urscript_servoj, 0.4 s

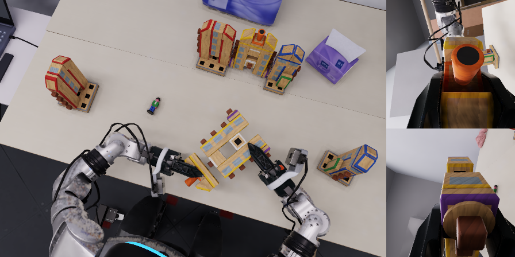R joints -33 -32 -7 27 93 71 26, 343 -78 162, 44 90 8, 24 -3 -97, 31. L joints -26 42 -26 8 77 -60 32, 236 7 133, 6 -100 4, 23 -2 -97, 31. Camera 137 -22 857, 26 12 -96, 43 -90 0
servoj([-0.5781, -0.5528, -0.1273, 0.4626, 1.6248, 1.2415, 0.4516]) # right
rq_move(158) # right
servoj([-0.4608, 0.7346, -0.4467, 0.1319, 1.3455, -1.0505, 0.5504]) # left
rq_move(159) # left

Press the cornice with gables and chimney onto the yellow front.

rq_move(255) # right
servoj([-0.4809, 0.7241, -0.4505, 0.1517, 1.3396, -1.0535, 0.5438]) # left
rq_move(255) # left
